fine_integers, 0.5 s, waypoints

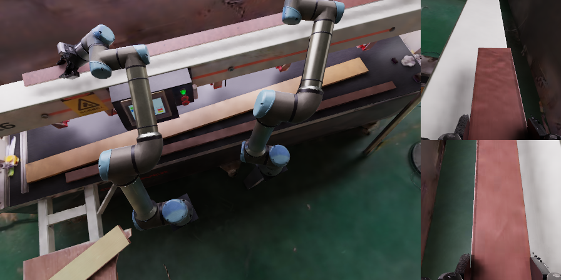R 525 -687 529, 8 -56 -83, -96 19 -22, 58. L 746 469 525, 28 80 -53, 96 -19 22, 58. Camera -119 172 1387, 29 -15 -94, -46 -89 0
52457,-68723,52938,16806,-21791,7365,5844,74571,46911,52532,-17606,-16415,-11823,5848

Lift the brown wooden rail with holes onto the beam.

52911,-68870,50149,16803,-21852,7453,1789,75031,46911,49680,-17598,-16427,-11824,1827
